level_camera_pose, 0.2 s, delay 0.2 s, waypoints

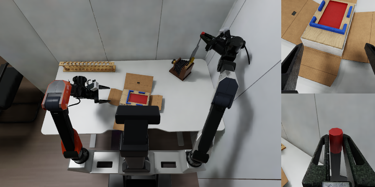R 336 596 685, -63 -2 78, 78 1 63, 16. L -208 848 455, 93 35 13, 14 0 -99, 84. Camera 986, -1 88 48, 100 1 0
R584649421437498578578501563016 L448712364593535513514500401084

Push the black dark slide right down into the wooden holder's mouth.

R584654421438501578578502562000 L448712364593535513514500401085
